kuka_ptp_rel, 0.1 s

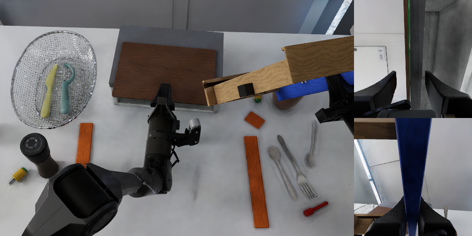R joints -17 83 -42 -53 -59 54, 407 -285 324, 92 38 9, 39 -89 -23, 12. L joints -47 134 -70 -45 -68 106, 489 27 105, 100 -6 -1, -1 1 -100, 46. Camera 5 7 861, 49 -1 -87, 2 -100 3

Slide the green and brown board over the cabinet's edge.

R: GRIP(0.0)
L: PTP_REL {A1 0.03, A2 -0.35, A3 0.67, A4 0.33, A5 -0.02, A6 -0.42}
L: GRIP(46.3)
